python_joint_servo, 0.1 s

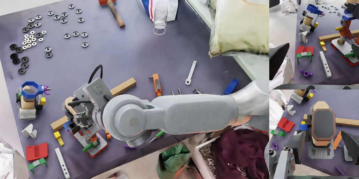R joints 6 60 -41 112 122 -33 78, 538 19 295, 62 21 -76, 31 -95 -1, 59. L joints 99 -72 -30 -129 -13 13 -1, 419 207 200, 95 -16 -27, -16 -99 1, 98. Camera 107 52 1030, 50 -23 -84, -42 -91 0
right.servo_j([0.096, 1.050, -0.720, 1.954, 2.132, -0.573, 1.366])
right.gripper.move(0.059)
left.servo_j([1.735, -1.261, -0.516, -2.254, -0.219, 0.228, -0.025])
left.gripper.move(0.098)

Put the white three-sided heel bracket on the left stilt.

right.servo_j([0.121, 1.053, -0.774, 1.917, 2.116, -0.549, 1.314])
right.gripper.move(0.058)
